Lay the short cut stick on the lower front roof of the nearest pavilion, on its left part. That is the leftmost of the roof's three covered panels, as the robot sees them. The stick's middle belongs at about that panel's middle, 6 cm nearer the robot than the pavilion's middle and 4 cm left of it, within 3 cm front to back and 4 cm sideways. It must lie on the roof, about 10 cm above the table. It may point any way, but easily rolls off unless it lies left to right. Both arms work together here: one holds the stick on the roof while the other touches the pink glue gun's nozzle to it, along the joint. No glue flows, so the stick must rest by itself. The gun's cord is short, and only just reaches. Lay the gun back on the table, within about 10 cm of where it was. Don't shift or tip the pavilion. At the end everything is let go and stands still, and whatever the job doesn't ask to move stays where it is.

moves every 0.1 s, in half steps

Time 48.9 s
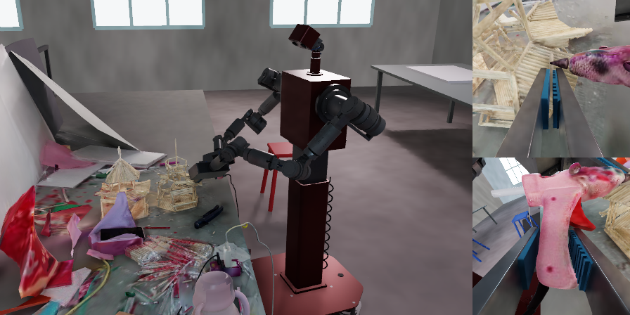C520 R480700729506524403406533502028e516662848 L455697710453561564585511552003e548653632

R497506503
R497504503
R496504501
R498504501
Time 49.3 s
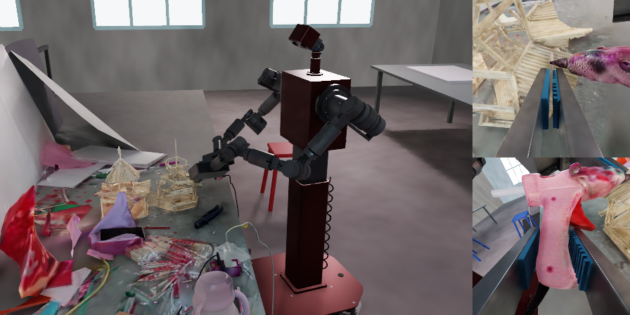C520 R479700729506524403405532502028e516662848 L455697710453561564585511552003e548653632

R498504501
R499504503
R499504503
R496504501
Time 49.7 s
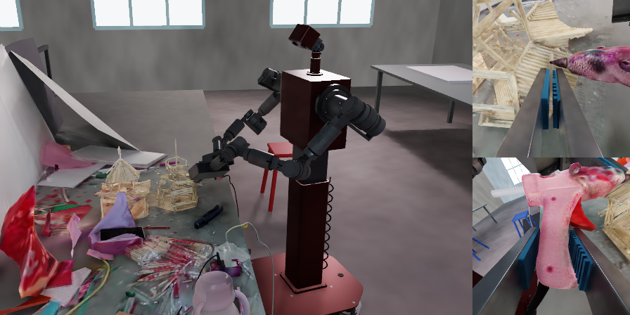C520 R479701729507524403405531501028e516662848 L455697710453561564585511552003e548653632

R496504501
R500500500500500500490
hold
hold
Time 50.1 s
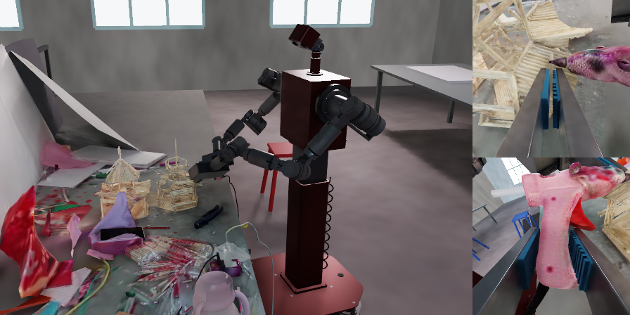C520 R479701729507524403405531501028e516663848 L455697710453561564585511552003e548653632

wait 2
R499502503
R497502503
R497502503
R497502503
R497502503
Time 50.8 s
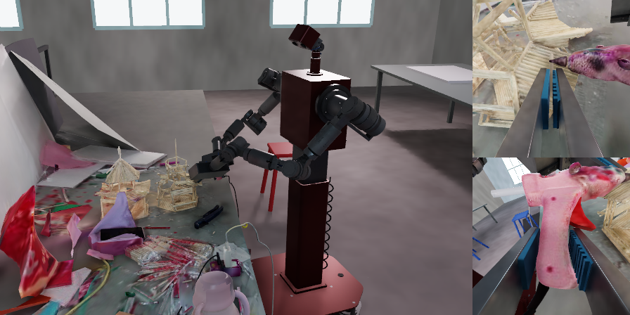C520 R479701730507523403405531501028e516663848 L455697710453561564585511552003e548653632

R499500504
R499500504
R498500505
R497500503
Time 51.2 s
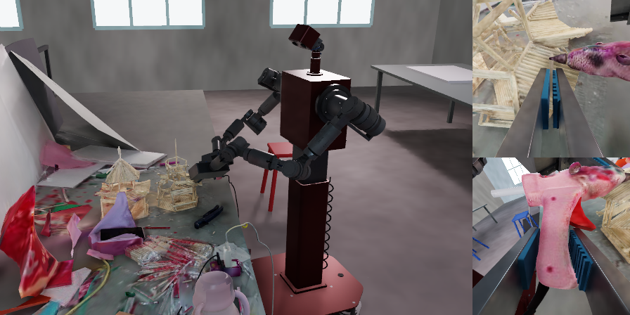C520 R478701730507523403405531501028e516662848 L455697710453561564585511552003e548653632

R497500503
R497500503
R498500505
hold
